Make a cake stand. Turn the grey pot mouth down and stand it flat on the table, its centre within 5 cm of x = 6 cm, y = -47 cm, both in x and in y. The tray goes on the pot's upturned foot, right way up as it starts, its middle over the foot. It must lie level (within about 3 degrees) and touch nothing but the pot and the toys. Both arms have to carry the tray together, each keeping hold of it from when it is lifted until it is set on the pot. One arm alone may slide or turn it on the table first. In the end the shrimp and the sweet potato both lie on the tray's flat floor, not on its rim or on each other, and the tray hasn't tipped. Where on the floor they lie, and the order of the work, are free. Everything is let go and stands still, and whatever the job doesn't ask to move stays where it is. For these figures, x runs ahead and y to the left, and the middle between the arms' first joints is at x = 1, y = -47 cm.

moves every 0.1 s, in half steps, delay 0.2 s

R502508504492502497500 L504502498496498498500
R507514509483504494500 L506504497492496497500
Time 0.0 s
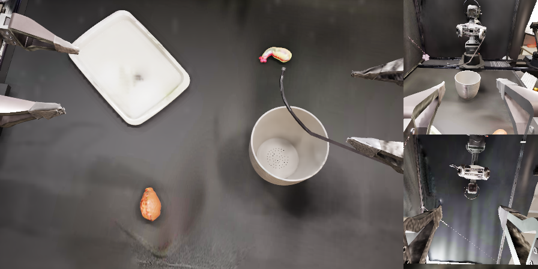C573 R540599285402503519481507402072 L460608293599503484516507598071

R510526515471508489500 L511508493485494494500
R512530517464510486500 L513508490479492492500
R512534519460512485500 L519514490471486491500
R512530519458514485500 L523518491467482490500
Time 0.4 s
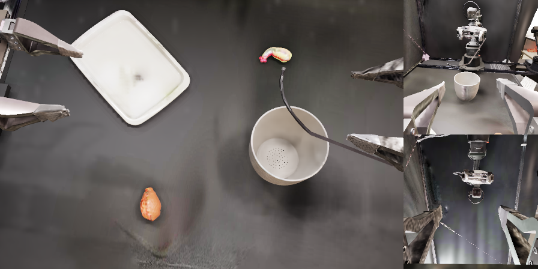C573 R541602287403510521478498402072 L461608292599500486514513598071

R510526519458516487500 L525522489464482488500
R510518517458516489500 L523522491464482486500
R508518517460516489500 L523522493466480486500
R508518517460516487500 L523520489464482486500
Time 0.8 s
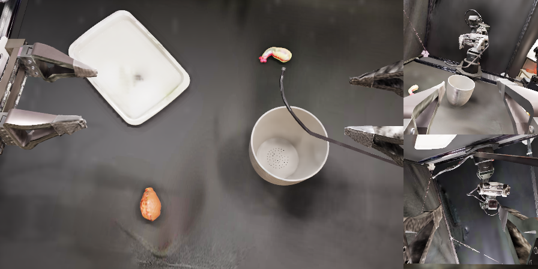C573 R543610291407526525469476408072 L466611289600492495507533594071

R508518517462518486500 L525516487464482486500
R508522515460518487500 L526508485464482484500
R506520515462518486500 L526510485466482484500
R506520515462518486500 L526508485464482482500
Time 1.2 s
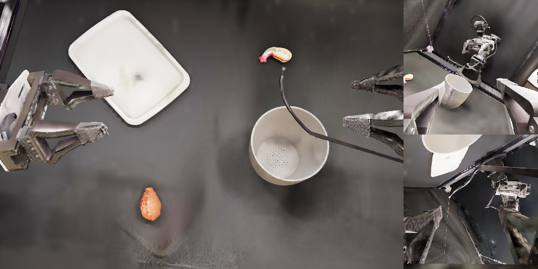C573 R545615295412540526457457421072 L471616287599487510499554584071

R506518515462518486500 L526510485464480482500
R506520515462518486500 L524510485464480484500
R506518513462520488500 L524512485464482484500
R506518513462522488500 L524512485464482484500
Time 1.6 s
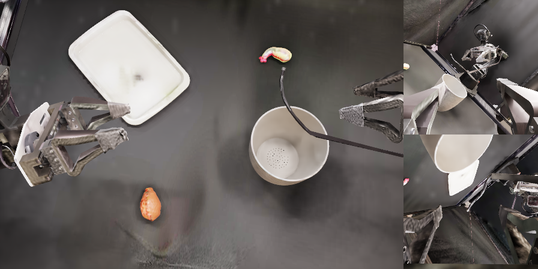C573 R547620299420554525444445438072 L476618285595483525495572569071

R505518511462520486500 L525512487464482484500
R506516513462520486500 L524512485464482484500
R504516514462520488500 L525512487462482484500
R504516514462522488500 L523512487462482486500
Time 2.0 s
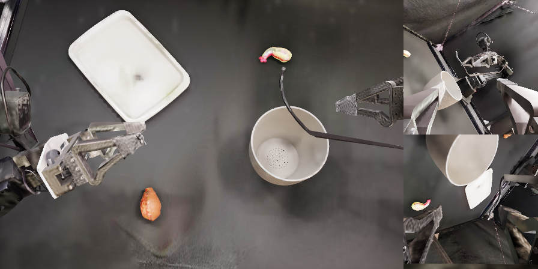C573 R549626302428567520432439460072 L481622283590482539495586550071

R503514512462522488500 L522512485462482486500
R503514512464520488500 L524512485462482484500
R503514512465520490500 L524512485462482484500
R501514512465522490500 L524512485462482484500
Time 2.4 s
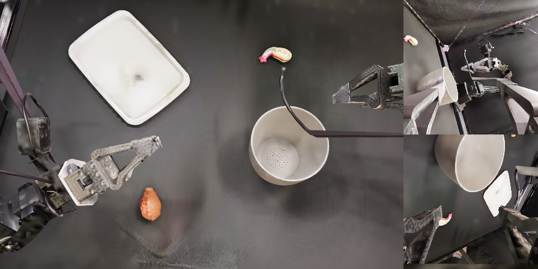C573 R551631305437576513423438486072 L486625282584487553497596528071

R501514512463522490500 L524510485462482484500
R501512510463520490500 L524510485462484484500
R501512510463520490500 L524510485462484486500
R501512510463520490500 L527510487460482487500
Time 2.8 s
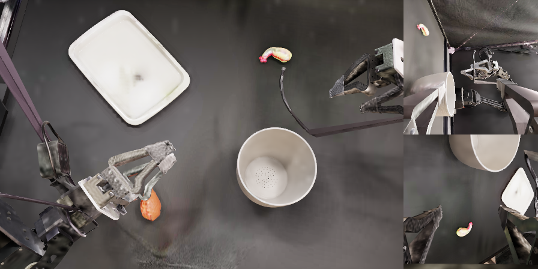C573 R552637307444583502418444510072 L490629280577493564504600506071

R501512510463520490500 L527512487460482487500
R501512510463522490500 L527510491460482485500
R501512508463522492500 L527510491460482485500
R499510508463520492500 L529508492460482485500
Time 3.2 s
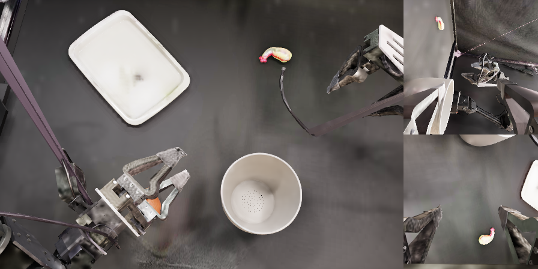C573 R554642309450586489417456534072 L494634279569504572512598484071

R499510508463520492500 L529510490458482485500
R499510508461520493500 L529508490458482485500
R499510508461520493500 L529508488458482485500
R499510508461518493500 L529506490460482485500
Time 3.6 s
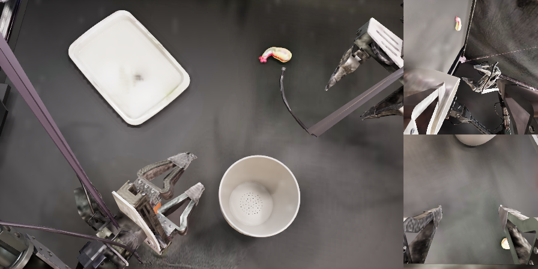C573 R556647311453585475420472554072 L499638278562516577522590463071

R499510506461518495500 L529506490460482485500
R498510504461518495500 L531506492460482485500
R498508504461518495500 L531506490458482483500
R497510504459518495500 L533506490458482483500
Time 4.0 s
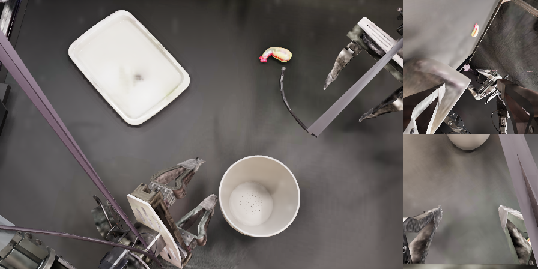C573 R557652312454580461427492568072 L502644277555530578533578447071

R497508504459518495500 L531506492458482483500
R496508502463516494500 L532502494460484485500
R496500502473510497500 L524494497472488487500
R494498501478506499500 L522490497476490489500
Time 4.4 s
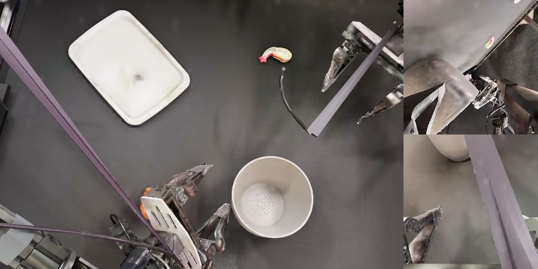C573 R558657312453570447435513575072 L506650277549544575545561435071

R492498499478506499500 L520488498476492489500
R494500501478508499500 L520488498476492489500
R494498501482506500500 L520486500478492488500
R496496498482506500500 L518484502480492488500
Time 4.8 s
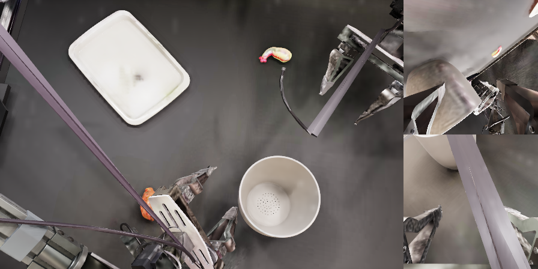C573 R558659311452563439440526575072 L508654277546552572552551431071

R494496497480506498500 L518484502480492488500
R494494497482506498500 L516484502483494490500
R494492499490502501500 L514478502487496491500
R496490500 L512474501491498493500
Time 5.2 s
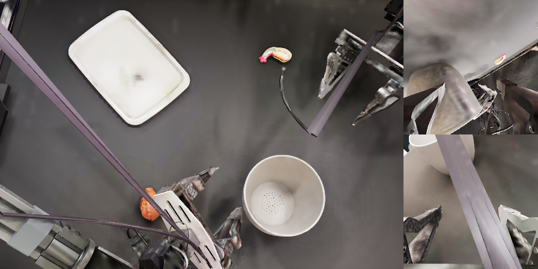C573 R558661310451557434443536574072 L509656278545557569556542429071

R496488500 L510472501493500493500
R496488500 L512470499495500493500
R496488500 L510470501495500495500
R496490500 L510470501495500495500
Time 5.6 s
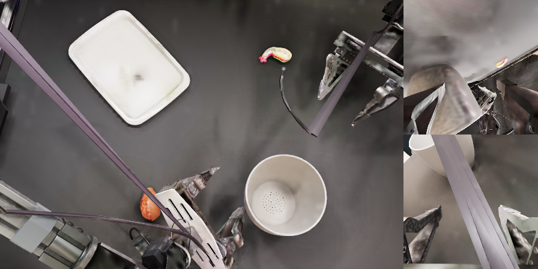C573 R558661310450555433444538573072 L509658278544558568557540428071

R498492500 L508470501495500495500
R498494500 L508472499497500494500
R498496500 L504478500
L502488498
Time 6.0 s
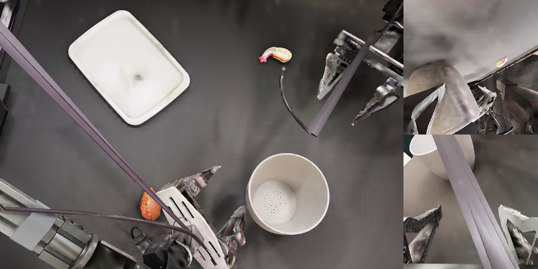C573 R557661310450554433443538573072 L510656278545559567558538428071

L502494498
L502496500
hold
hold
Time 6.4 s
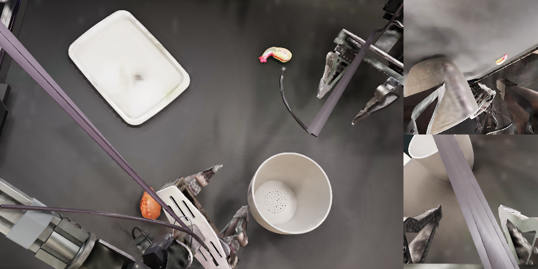C573 R557660310450554433443538573072 L510654278546559567559537428071

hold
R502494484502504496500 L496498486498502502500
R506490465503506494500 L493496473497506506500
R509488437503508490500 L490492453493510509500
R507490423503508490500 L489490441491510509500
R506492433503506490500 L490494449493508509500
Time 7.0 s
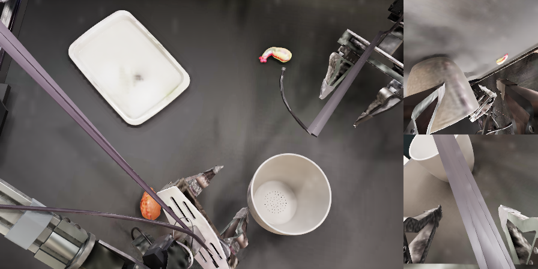C573 R558658308449557436446537576072 L510653277545560566557538427071

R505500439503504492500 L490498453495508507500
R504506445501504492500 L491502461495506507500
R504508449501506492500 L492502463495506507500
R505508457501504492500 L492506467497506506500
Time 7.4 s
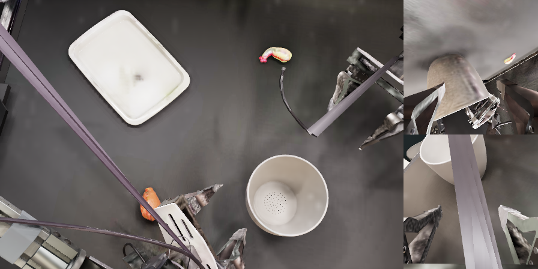C573 R558656298448561440451537579072 L510652269546564562551537423071

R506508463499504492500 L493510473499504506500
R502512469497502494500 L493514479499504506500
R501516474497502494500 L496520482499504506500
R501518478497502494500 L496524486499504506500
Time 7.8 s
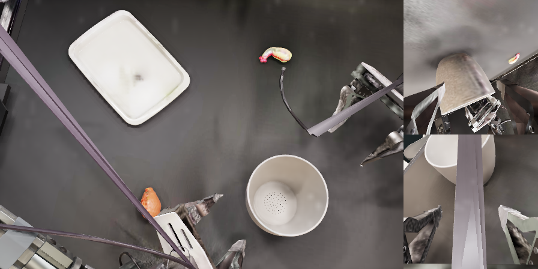C573 R558656292449564443455536581072 L509650265546566559549537421071

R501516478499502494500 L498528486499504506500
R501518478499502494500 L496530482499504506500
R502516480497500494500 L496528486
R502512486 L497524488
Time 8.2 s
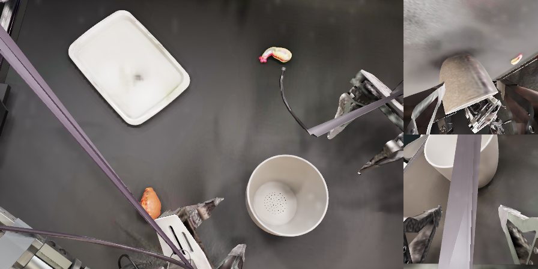C573 R558657290448565444456536582072 L510651264546568558547536420071

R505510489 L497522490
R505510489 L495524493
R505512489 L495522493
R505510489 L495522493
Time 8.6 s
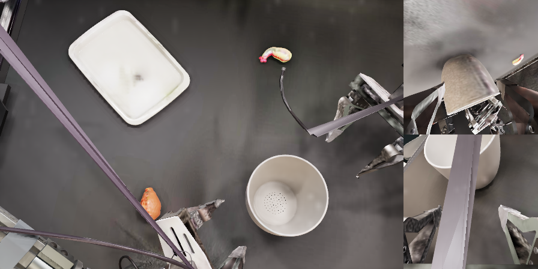C573 R558657289449566445457536583072 L510651263545568557547536419071

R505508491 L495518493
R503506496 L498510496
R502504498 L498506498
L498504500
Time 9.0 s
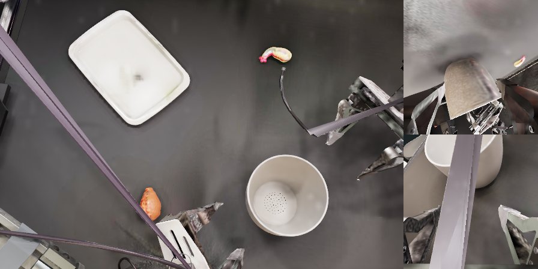C573 R558658288450565444457537582072 L509654262545569557546537419071

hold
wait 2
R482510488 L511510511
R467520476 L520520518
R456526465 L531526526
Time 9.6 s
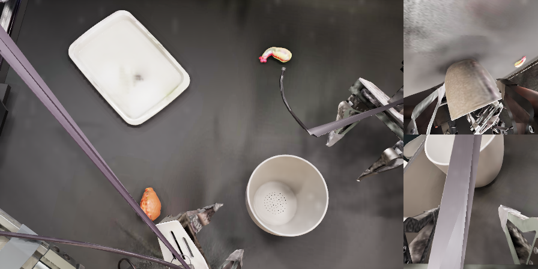C573 R558659287450565443457538582072 L509654262545569557545537419071

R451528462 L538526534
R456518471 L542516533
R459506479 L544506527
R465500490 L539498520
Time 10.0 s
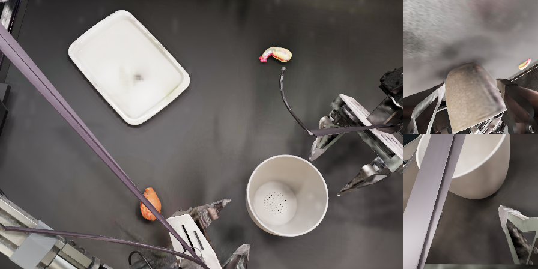C573 R551663281451566443457539582072 L514659265545569557545538419071

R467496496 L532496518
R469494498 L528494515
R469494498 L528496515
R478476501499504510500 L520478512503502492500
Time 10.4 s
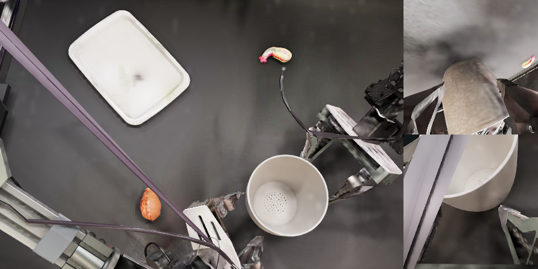C573 R546665278451566443457539582072 L519660268545569557545538419071

R478456505496508519500 L516462514506506485500
R481438506493514529500 L516440514513512474500
R479424511492518537500 L516420518518514468500
R481428512495518541500 L517416524524516467500
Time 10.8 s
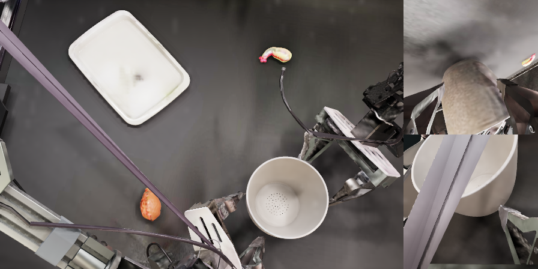C573 R545663277448563442457539581072 L519659267547566558544539419072

R482434514499518542500 L515418524529518470500
R482448516502516536500 L513432523527516477500
R482456518506514532500 L513444521524514481500
R484468516502510520500 L512458519515508488500
